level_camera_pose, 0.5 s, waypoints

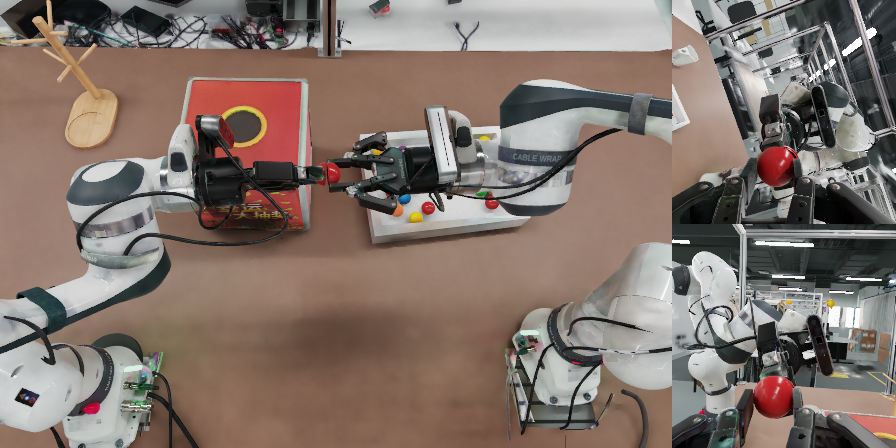R 9 555 314, -100 0 -8, -8 -7 99, 35. L -23 555 312, 99 2 10, 5 -95 -32, 33. Camera 1027, 2 92 38, 100 -2 0
R502639329400500492492493599035 L494639328599502510505405468033

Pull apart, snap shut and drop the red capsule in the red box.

R502638328400500491491491599000 L495638327600500510503406466000
